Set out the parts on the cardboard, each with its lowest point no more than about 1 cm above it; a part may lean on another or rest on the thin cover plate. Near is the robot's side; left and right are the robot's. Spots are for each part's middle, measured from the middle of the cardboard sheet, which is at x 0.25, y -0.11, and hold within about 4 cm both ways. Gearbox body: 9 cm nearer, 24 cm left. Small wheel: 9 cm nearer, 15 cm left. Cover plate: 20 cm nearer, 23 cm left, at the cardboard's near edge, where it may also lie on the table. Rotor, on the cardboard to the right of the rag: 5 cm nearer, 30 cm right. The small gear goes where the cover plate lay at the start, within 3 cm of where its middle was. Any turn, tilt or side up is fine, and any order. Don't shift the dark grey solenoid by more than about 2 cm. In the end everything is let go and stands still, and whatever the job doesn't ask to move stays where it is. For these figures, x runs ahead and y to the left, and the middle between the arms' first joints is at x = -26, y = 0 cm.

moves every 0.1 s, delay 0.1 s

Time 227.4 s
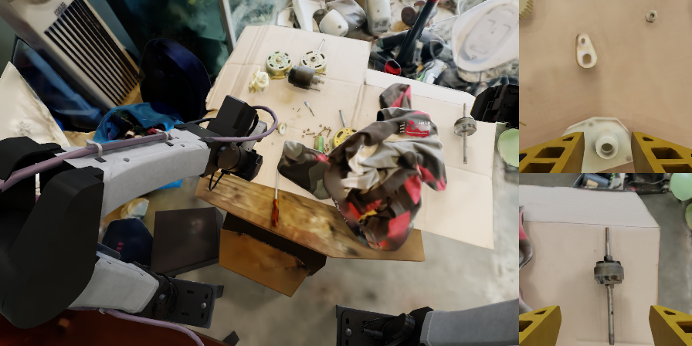C567 R606619328515582555597499475057 L476651318515593534590501457030

L502462525504498498513
L501464540503496499513
L500475540501496500507
L494490539499495501500
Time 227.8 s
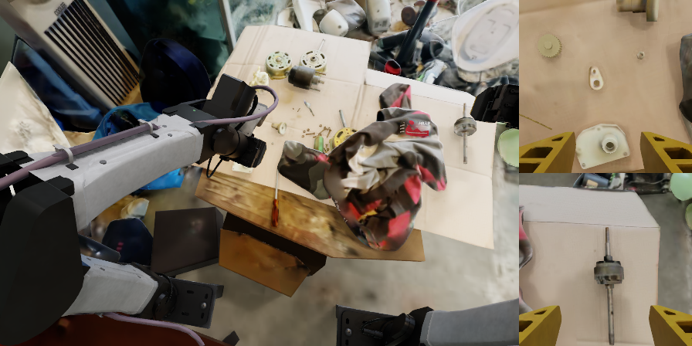C567 R606619328515582555597499475057 L477639326516591538591501459042

L492498535497496502500
L493498535498497501500
L494497532499498501500
L496498523
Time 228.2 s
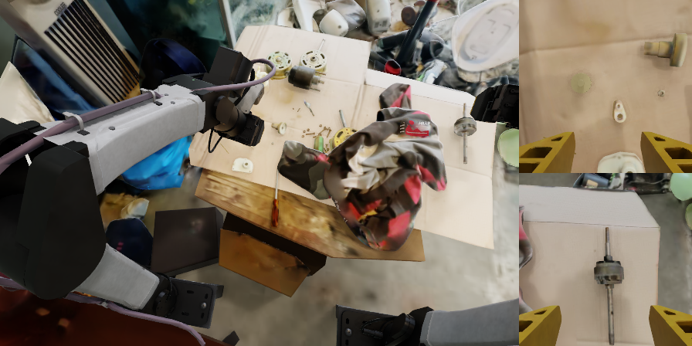C567 R606619328515582555597499475057 L476638335513592538593501464042

L496505517
L496510514498499501500
L496513514
L496511515
